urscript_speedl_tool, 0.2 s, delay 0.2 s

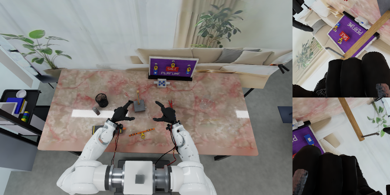R 70 1140 459, -96 20 17, -15 13 -98, 88, tips -46 -95 198, -33 -216 196, -26 -133 97, -14 -131 88, 7 -125 77. L -100 1139 460, 93 34 10, -8 -7 99, 91, tips -94 90 187, -71 205 187, -41 124 94, -31 125 85, -12 122 85. Camera 1326, 0 89 45, 100 0 0

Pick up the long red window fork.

speedl(in_tool([0.000, 0.000, 0.000, 0.00, 0.00, 0.00]), a=5) # right
rq_move(0) # right
set_thumb([0.000, 0.000, 0.000]) # right
set_index([0.000, 0.000, 0.000]) # right
set_middle([0.000, 0.000, 0.000]) # right
set_ring([0.000, 0.000, 0.000]) # right
set_little([0.000, 0.000, 0.000]) # right
speedl(in_tool([-0.002, -0.001, 0.000, 0.00, 0.00, 0.00]), a=5) # left
rq_move(0) # left
set_thumb([0.000, 0.000, 0.000]) # left
set_index([0.000, 0.000, 0.000]) # left
set_middle([0.000, 0.000, 0.000]) # left
set_ring([0.000, 0.000, 0.000]) # left
set_little([0.000, 0.000, 0.000]) # left
